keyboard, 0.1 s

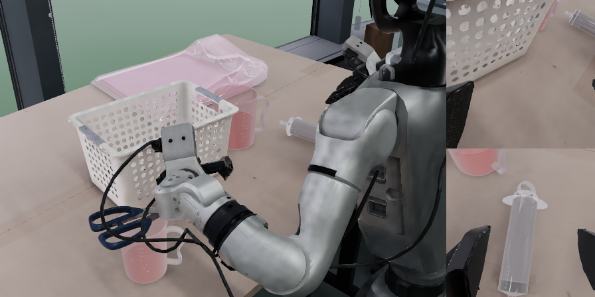R 236 483 1007, -69 60 40, 50 1 87, 66. L -36 489 738, 14 34 93, 96 -26 -5, 84. Camera 602, 0 52 85, 100 0 0

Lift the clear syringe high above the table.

R> a3 e1 x1
